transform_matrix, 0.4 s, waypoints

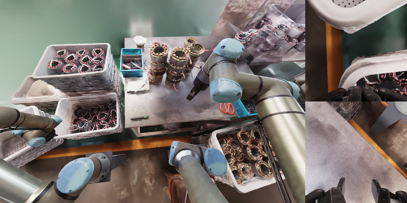R 341 -266 984, 0 -1 -100, -71 70 -1, 48. L 257 854 444, 1 1 -100, 100 0 1, 0. Camera 73 7 1496, 42 -8 -90, -7 -100 5
right matrix: -0.702 -0.712 0.005 0.341 -0.712 0.702 -0.006 -0.266 0.001 -0.008 -1.000 0.984; gripper: 0.048
left matrix: 0.002 1.000 0.006 0.257 1.000 -0.002 0.013 0.854 0.013 0.005 -1.000 0.444; gripper: 0.000

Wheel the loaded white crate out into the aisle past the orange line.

right matrix: -0.702 -0.712 0.004 0.341 -0.712 0.702 -0.007 -0.266 0.002 -0.008 -1.000 0.983; gripper: 0.049
left matrix: -0.017 1.000 0.004 0.230 1.000 0.017 0.005 0.845 0.005 0.004 -1.000 0.442
